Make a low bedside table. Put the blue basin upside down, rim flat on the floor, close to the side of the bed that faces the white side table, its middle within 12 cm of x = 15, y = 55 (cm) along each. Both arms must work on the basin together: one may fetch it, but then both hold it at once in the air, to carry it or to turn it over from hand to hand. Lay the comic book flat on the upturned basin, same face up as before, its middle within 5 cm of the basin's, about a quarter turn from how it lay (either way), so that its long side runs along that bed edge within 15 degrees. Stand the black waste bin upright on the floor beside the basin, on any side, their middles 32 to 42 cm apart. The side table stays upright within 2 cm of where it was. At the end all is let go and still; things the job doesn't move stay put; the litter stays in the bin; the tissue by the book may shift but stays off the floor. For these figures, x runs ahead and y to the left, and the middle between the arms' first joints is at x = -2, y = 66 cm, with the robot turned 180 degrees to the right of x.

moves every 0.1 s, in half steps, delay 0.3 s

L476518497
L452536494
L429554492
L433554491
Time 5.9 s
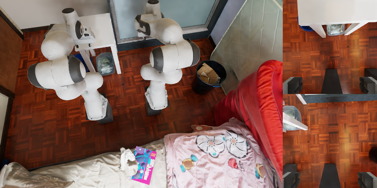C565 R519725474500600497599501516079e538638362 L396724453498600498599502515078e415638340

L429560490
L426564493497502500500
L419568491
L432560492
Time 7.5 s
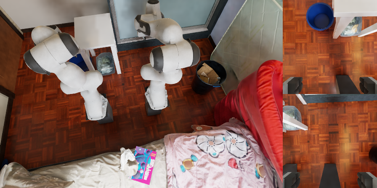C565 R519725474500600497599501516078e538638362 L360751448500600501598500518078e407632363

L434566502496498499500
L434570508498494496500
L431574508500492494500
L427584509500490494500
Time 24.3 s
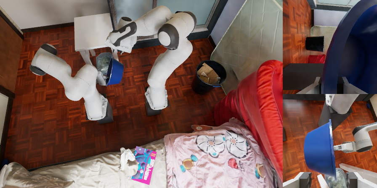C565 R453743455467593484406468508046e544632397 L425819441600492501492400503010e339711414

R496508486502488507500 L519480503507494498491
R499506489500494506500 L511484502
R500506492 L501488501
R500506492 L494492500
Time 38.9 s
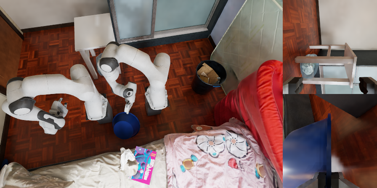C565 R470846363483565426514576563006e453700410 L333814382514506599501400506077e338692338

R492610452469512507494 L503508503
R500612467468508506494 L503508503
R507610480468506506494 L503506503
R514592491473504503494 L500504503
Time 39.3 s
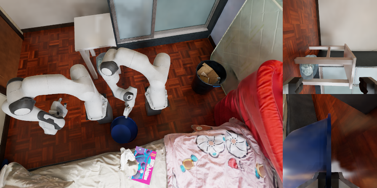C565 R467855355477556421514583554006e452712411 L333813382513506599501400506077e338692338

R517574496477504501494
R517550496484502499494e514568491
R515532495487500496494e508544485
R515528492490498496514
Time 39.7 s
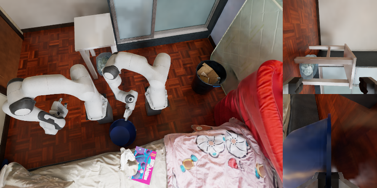C565 R465866353472546416512589544006e454728413 L333814382513505599500400505077e338693338

R515530492491496495514
R518534492493494496528
R522542490493494496515
R523546489493494496524
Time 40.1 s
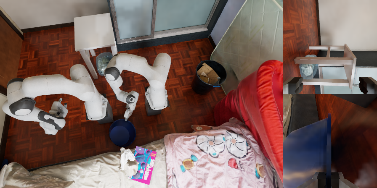C565 R465869353469543415512590541013e455733414 L333814382513505599501400505077e338693338

R525550487493494493515e506552460
R525550487494496495524e506550457
R525550487495494493515
R522546488498496493509
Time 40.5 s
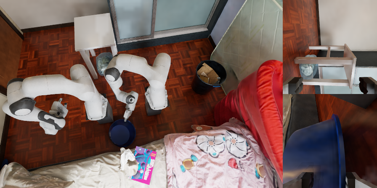C565 R464871353469542415511590541045e456734413 L333814382513505599501400505077e338693338

R519544488498498493513
R518544486501498493513
R518546489504500493508e503534455
R519548491505500491500e503534452
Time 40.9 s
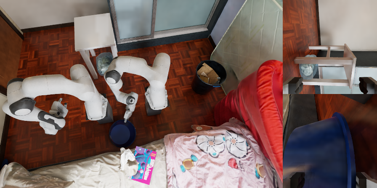C565 R465874352471542414511591541068e456737410 L333814382513505599501400505077e338693338

R521544492504500493500
R521538495502500491500
R520534496501500493500
R518532500501500493500
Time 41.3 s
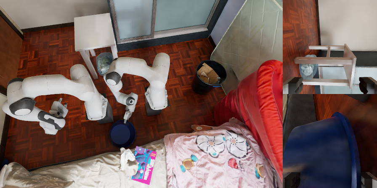C565 R464876351471544415511590542077e455738408 L333814382513505599501400505077e338693338

R518532500501500493500
R518532500501500493500
R518530498
R514522496
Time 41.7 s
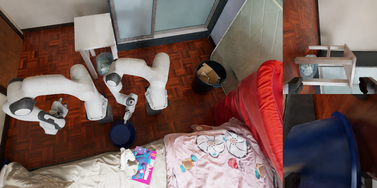C565 R464877350472544415512590543077e455738406 L333814382513505599501400505077e338693338

R506512497
hold
R494494500
R494492503
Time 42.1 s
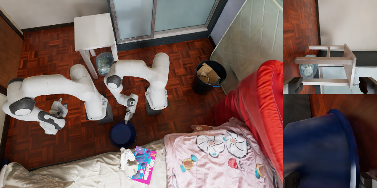C565 R467881350474546415514589544077e456741403 L333814382513505599501400505077e338693338

R497492503
R499492501
R499492501
R499492501
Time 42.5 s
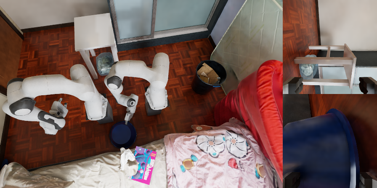C565 R467882350473545415514589543077e456742403 L333814382513505599501400505077e338693338

R499492501
R499492501
R499492501
R499492501
R501492501
R501494501
R503494500
R501498501
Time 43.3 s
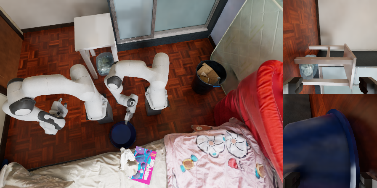C565 R467881350473545415514589543077e456742403 L333814382513505599501400505077e338693338

hold
hold
hold
hold
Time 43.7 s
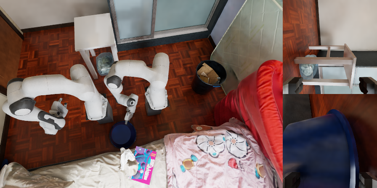C565 R467880350473545415514589543077e456741403 L333814382513505599501400505077e338693338

hold
R506498514
R511494529
R525472544
R535448553
R551412557
R562384556
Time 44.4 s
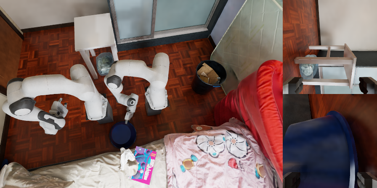C565 R468880352473546415515589543077e456740404 L333814382513505599501400505077e338692338

R561362536498492496500
R556350516497490489500
R546344479496484480500
R539342454496478475500
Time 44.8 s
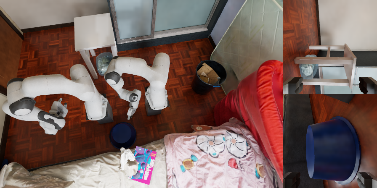C565 R475871360472547416517588544077e454733409 L333814382513505599501400505077e338692338

R534344436497474468500
R530346425498472463500
R530348422499470462500
R530348422499470462500e531330433
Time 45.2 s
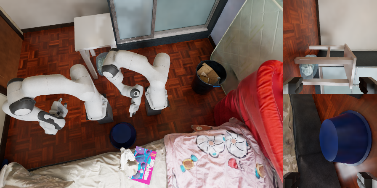C565 R481850359478547415524588542077e453714410 L333814382513505599501400505077e338692338

R530352425501472466500e545334438
R528356431503472467500
R526368432504472474500
R525376431507470480500
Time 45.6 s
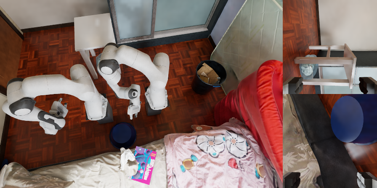C565 R486829346496548412536583543077e454692402 L333814382513505599501400505077e338692338

R523390424511466491500
R520400418514464496500
R517414413517462508500
R514424407519462515500
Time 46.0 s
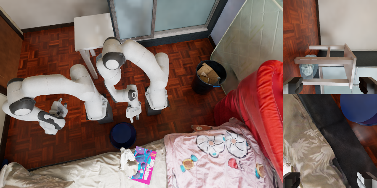C565 R490810335512548413543577548077e462671395 L333814382513505599501400505077e338692338

R509438406521464522500
R508448405521466527500
R500462422517474523500
R497466417515474525500
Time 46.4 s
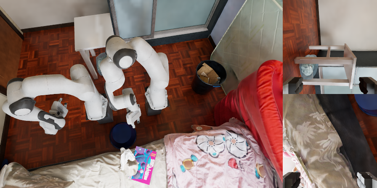C565 R494797323526553420531574560077e475656384 L333814382513505599501400505077e338692338

R494466411516474528500
R492472420513480525500
R495468410513478525500
R499464402513476528500
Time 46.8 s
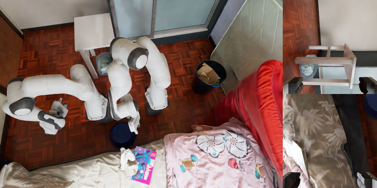C565 R496792313532564430512570570077e486649375 L333814382513505599501400505077e338692338

R498468415511478523500
R501464406513474525500
R501462404514470526500
R498466415511476523500
